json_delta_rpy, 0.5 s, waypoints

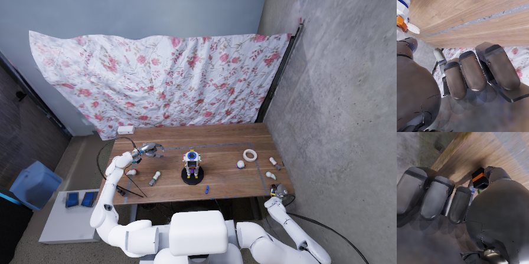R 380 -593 20, 51 4 -86, -8 100 0, 19, tips -43 -141 234, -44 -172 239, -20 -140 138, -1 -142 133, 16 -149 128. L 572 220 247, -16 -66 -73, 99 -12 -10, 29, tips -85 143 213, -84 184 217, -43 152 124, -25 150 119, -8 162 111. Camera -118 13 1284, 65 -4 -76, -6 -100 1

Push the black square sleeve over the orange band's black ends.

{"right": {"position": {"x": -21.4, "y": 137.4, "z": 58.4}, "rotation": {"roll": 0.5, "pitch": -17.3, "yaw": 18.2}, "grip": 0.00, "thumb": {"thumb_x": -0.1, "thumb_y": 0.3, "thumb_z": 0.1}}, "left": {"position": {"x": 0.1, "y": 0.1, "z": 0.2}, "rotation": {"roll": 0.0, "pitch": 0.1, "yaw": 0.1}, "grip": 0.33, "thumb": {"thumb_x": 0.2, "thumb_y": 0.4, "thumb_z": -0.1}, "index": {"index_x": 0.2, "index_y": -0.5, "index_z": -0.1}, "middle": {"middle_x": 0.0, "middle_y": -0.1, "middle_z": 0.1}}}
